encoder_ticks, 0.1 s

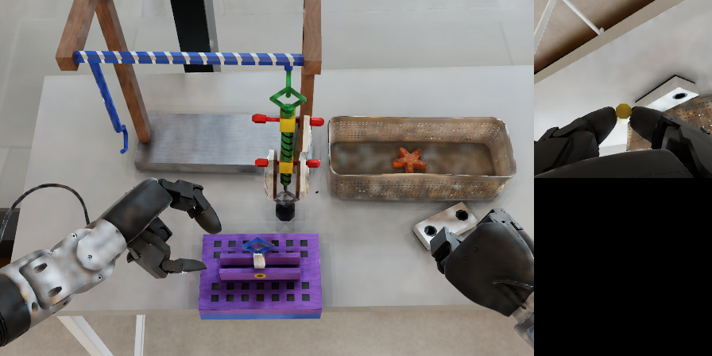R joints -57 -67 118 3 -32 39 -53, 331 -223 50, 56 -28 -78, 48 88 3, 10, tips -18 91 121, -16 109 113, -53 60 57. L joints -47 66 -74 0 -44 5 12, 308 106 81, -15 -76 -64, 98 -21 2, 38, tips 4 58 128, 3 105 132, 42 40 58. Camera -3 -1 702, 55 5 -83, 6 -100 -2
1395,1285,3389,2085,1682,2494,1441,10,-18,91,121,-16,109,113,-53,60,57,1518,2799,1211,2043,1542,2104,2183,38,4,58,128,3,105,132,42,40,58

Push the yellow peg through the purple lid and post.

1412,1287,3419,1994,1593,2608,1438,0,-18,91,121,-16,109,113,-53,60,56,1537,2743,1196,2120,1569,2072,2176,45,3,59,128,3,105,132,42,40,58
